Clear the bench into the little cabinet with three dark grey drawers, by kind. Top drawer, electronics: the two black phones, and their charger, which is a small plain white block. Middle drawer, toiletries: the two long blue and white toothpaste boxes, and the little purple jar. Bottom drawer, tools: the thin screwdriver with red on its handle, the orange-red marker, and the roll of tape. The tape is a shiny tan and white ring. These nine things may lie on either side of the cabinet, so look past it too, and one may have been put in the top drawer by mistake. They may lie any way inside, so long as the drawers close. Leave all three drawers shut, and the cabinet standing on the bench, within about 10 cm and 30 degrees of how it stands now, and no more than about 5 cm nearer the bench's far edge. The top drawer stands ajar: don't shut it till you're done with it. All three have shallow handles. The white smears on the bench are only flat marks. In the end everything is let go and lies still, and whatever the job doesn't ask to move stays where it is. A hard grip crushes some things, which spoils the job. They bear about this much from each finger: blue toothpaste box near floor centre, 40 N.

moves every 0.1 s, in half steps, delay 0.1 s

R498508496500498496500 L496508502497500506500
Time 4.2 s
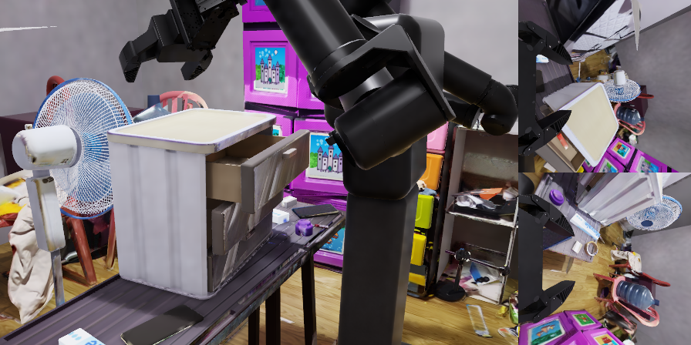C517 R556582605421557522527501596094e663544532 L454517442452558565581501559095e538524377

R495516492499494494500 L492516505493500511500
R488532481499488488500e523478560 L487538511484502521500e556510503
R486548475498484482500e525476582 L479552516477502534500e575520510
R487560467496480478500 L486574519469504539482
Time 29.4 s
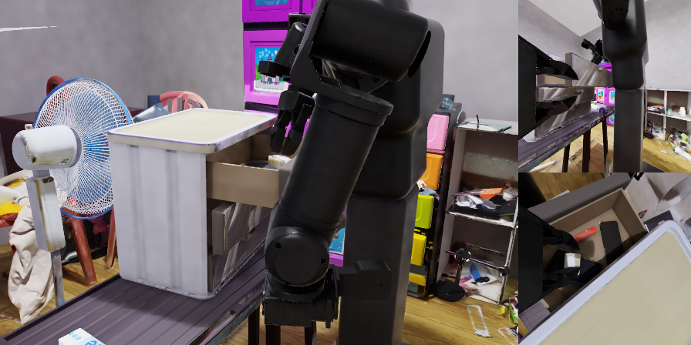C517 R514564501472592474447507585037e544497597 L521581431511500599500600500034e532499376

R495486444475460490500
R495492442475458488500
R498504448479464488500
R498510454481470488500
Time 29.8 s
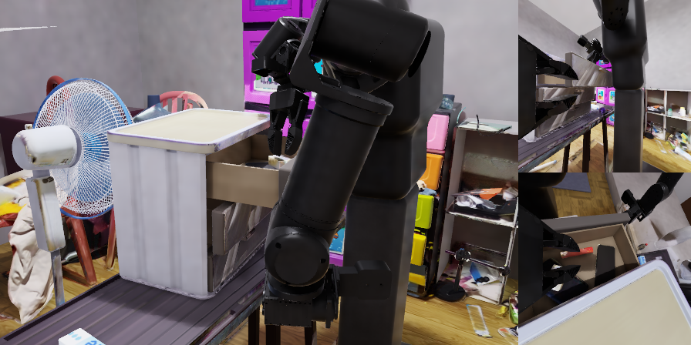C517 R515563489490588453426525562031e541501593 L521581431511500599500600500034e532499376

R499512470487480491500
R499510484494490495500
R499506494496494498500
hold
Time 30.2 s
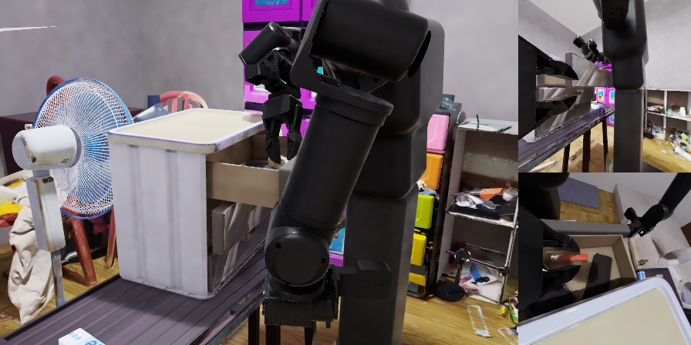C517 R515565483502584445420534549031e538508589 L521581431511500599500600500034e532499376

hold
hold
hold
R500508500
R504516496500496498500
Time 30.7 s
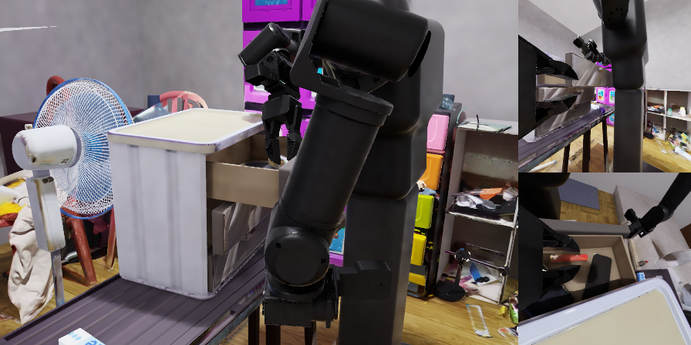C517 R515565483502583445419534549031e538509589 L521581431511500599500600500034e532499376

R511526493498494496500
R513534493498494496500
R516532495
R514526495
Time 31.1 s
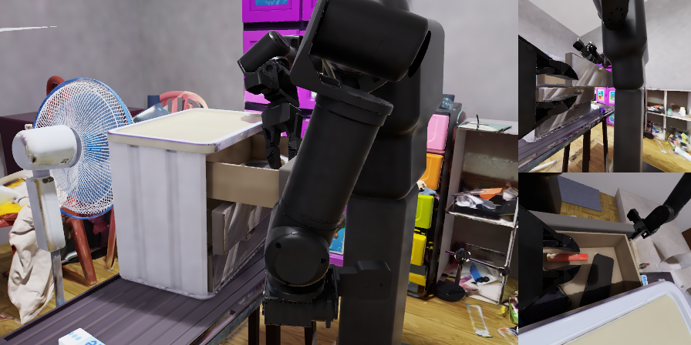C517 R516570482505583444418536546031e538513588 L521581431511500599500600500034e532499376

R510520495
R506516496
R504508498500500500469e500492502
R502502498500500500469e500488502
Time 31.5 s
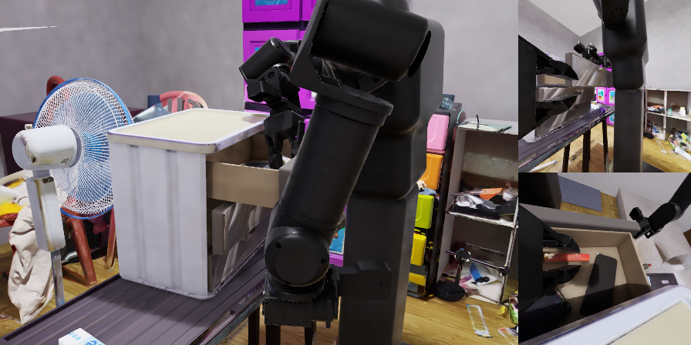C517 R518574482506583444418536545027e538516588 L521581431511500599500600500034e532499376

R500500502500500502478
R500502500500500500480
R498490500500500500480
R496480500500500500480
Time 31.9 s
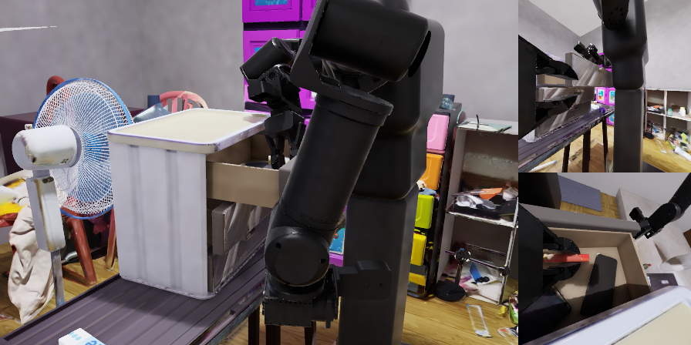C517 R518574482505583444418536545021e538514588 L521581431511500599500600500034e532499376

R490458505
R486440505
R484448503
R488466503
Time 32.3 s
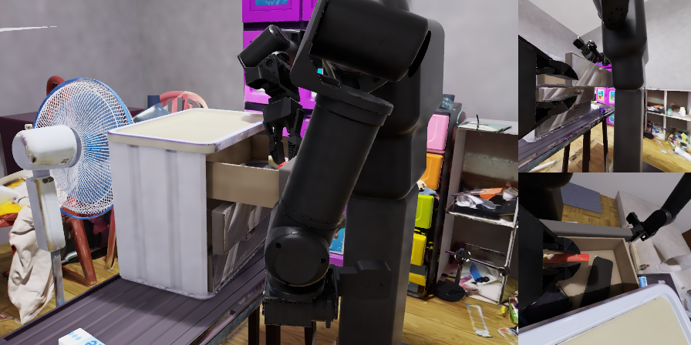C517 R516565482506582444419536545021e538509588 L521581431511500599500600500034e532499376

R496484502
R498494500e500484500
Re500488500
hold
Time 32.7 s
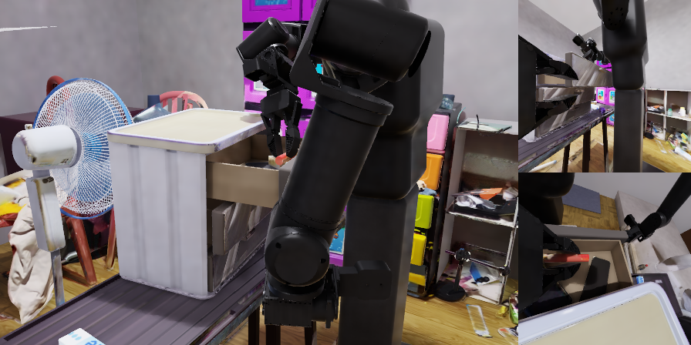C517 R516562483505582444418536545021e537505588 L521581431511500599500600500034e532499376

hold
hold
R503494510
R506490520
R512476545502504504490
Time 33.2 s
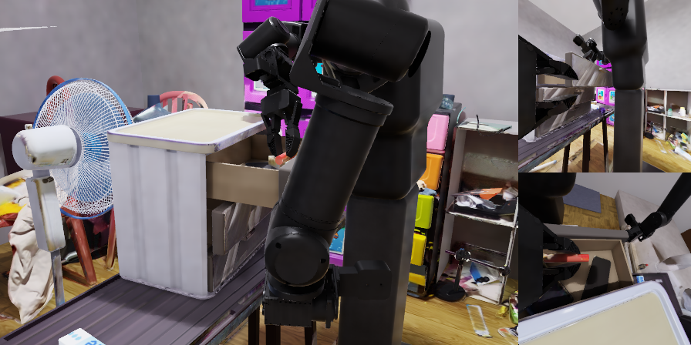C517 R516562484505583444418536545021e539504590 L521581431511500599500600500034e532499376

R519464565502506506490
R525456586503510508490
R535454601505512508490
R539460605505514510490 L503500510
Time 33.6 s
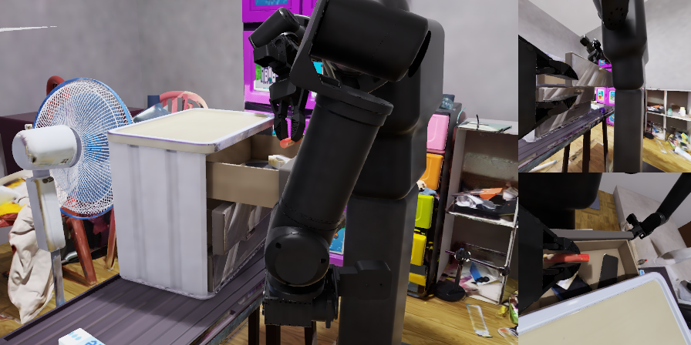C517 R520554499499584445420532551021e550500602 L521581431511500599500600500034e533499376

R539468603505514512490 L508500519
R545486607507516511490 L511498541
R548498612507520513490 L515500555
R546520596509518509490 L505498554
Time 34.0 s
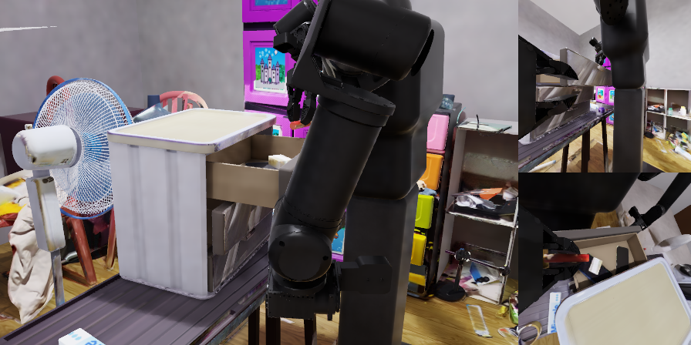C517 R528549521486585450425524562021e573497617 L523582436511501599500600499034e533498376

R539536579509516507490 L492496547
R531562560508516505490 L479496542
R528580546508516503490 L471496539
R526606528508516503490 L455496538
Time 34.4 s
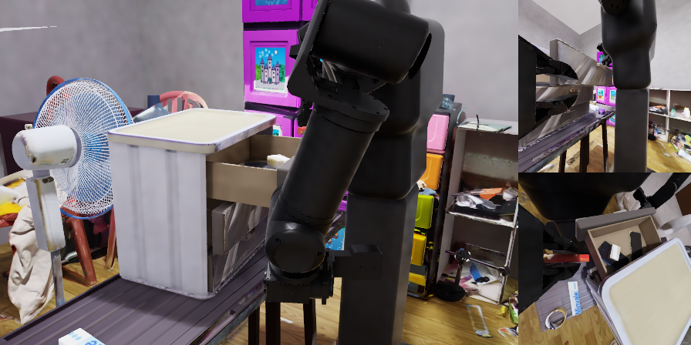C517 R534559538474587458433514573021e595503623 L521582445511501599500600499034e532499376

R524624518510518503490e548578496 L443496537
R529630508508516501490e539584491 L429496540
R526628500506516501490 L421498541
R528610498504514502490 L417498543
